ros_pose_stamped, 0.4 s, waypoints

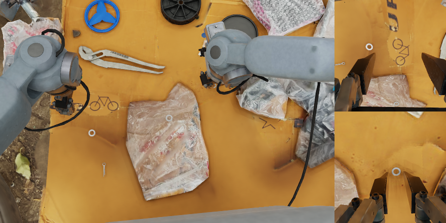R 382 -124 14, 0 0 -100, 16 -99 0, 21. L 362 223 132, 0 0 -100, 96 -27 0, 61. Camera 120 28 1193, 17 -2 -99, -10 -99 0
right_pose: {position: {x: 0.3820, y: -0.1243, z: 0.0143}, orientation: {x: -0.997, y: -0.079, z: 0.000, w: 0.002}}
right_gripper: {position: 0.0209}
left_pose: {position: {x: 0.3618, y: 0.2233, z: 0.1322}, orientation: {x: 0.795, y: 0.606, z: 0.001, w: 0.001}}
left_gripper: {position: 0.0608}

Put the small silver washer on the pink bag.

right_pose: {position: {x: 0.3834, y: -0.1256, z: 0.0107}, orientation: {x: -0.997, y: -0.080, z: -0.001, w: 0.000}}
right_gripper: {position: 0.0151}
left_gripper: {position: 0.0618}
